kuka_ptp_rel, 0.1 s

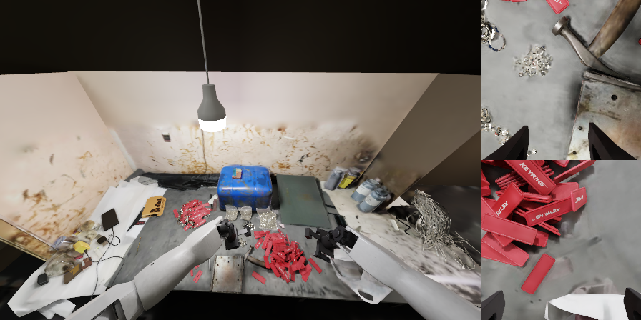R joints 0 -55 28 100 7 -40 48, 465 -343 156, 22 17 -96, 89 -44 13, 89. L joints 23 36 -54 -93 -15 46 54, 493 83 137, 10 -27 -96, -98 -18 -5, 46. Torso joints -60. Base. Camera 153 61 940, 81 0 -58, 0 -100 0

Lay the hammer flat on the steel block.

L: PTP_REL {A1 1.25, A2 -1.07, A3 -1.56, A4 0.61, A5 -3.31, A6 -0.84, A7 2.26}
L: GRIP(45.7)
